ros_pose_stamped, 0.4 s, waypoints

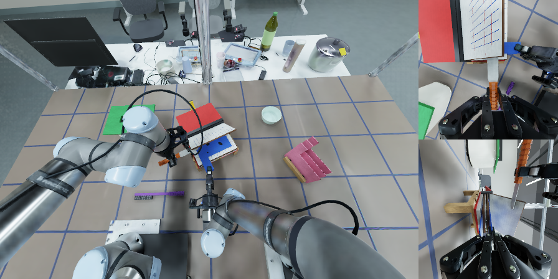R 342 -5 119, 100 2 0, 0 0 100, 3. L 379 149 206, 0 0 -100, -91 -41 0, 21. Camera 181 -34 810, 42 3 -91, -2 -100 -5
right_pose: {position: {x: 0.3416, y: -0.0050, z: 0.1191}, orientation: {x: 0.494, y: 0.505, z: 0.505, w: 0.496}}
right_gripper: {position: 0.0034}
left_pose: {position: {x: 0.3786, y: 0.1491, z: 0.2060}, orientation: {x: 0.841, y: -0.541, z: 0.001, w: 0.002}}
left_gripper: {position: 0.0206}

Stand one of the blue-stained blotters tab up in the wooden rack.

right_pose: {position: {x: 0.3196, y: -0.0149, z: 0.1197}, orientation: {x: 0.495, y: 0.507, z: 0.503, w: 0.494}}
right_gripper: {position: 0.0000}
left_pose: {position: {x: 0.3786, y: 0.1492, z: 0.2061}, orientation: {x: 0.841, y: -0.541, z: 0.001, w: 0.002}}
left_gripper: {position: 0.0000}
